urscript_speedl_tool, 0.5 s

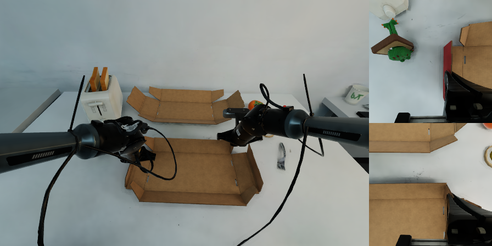R 193 445 377, 5 91 42, 100 -3 -5, 2. L -166 446 302, -22 91 35, 97 25 -3, 2. Camera 512, 1 68 73, 100 -2 0

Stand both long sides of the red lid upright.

speedl(in_tool([-0.003, 0.000, -0.002, 0.00, 0.03, -0.01]), a=5) # right
rq_move(177) # right
speedl(in_tool([0.000, 0.000, 0.001, -0.01, 0.00, -0.01]), a=5) # left
rq_move(255) # left
